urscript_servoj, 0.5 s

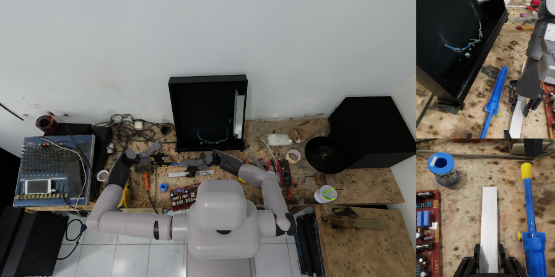R joints 51 8 -80 -68 25 29 36, 381 192 20, -2 65 -76, 100 4 0, 26. L joints -36 76 54 -87 -42 9 -56, 432 301 130, 28 -64 -72, -91 -41 0, 49. Camera -112 46 1345, 49 0 -87, -2 -100 -2
servoj([0.8874, 0.1426, -1.3963, -1.1833, 0.4406, 0.5126, 0.6364]) # right
rq_move(160) # right
servoj([-0.6337, 1.3285, 0.9399, -1.5239, -0.7283, 0.1607, -0.9735]) # left
rq_move(77) # left

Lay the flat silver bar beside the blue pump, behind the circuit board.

servoj([0.8804, 0.1361, -1.4004, -1.1659, 0.4412, 0.4970, 0.6325]) # right
rq_move(255) # right
rq_move(74) # left
